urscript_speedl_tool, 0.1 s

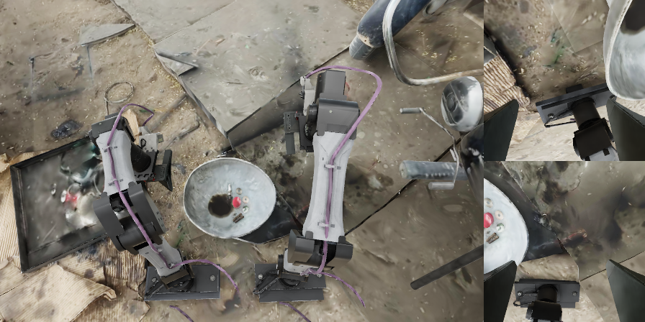R 156 657 389, -2 90 43, 100 0 5, 87. L -274 803 349, 27 96 0, 96 -27 -5, 86. Camera 954, -2 88 48, 100 2 0

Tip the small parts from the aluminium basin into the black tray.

speedl(in_tool([0.000, 0.000, 0.000, 0.00, 0.00, 0.00]), a=5) # right
rq_move(0) # right
speedl(in_tool([-0.008, 0.046, 0.014, -0.06, 0.00, -0.08]), a=5) # left
rq_move(0) # left
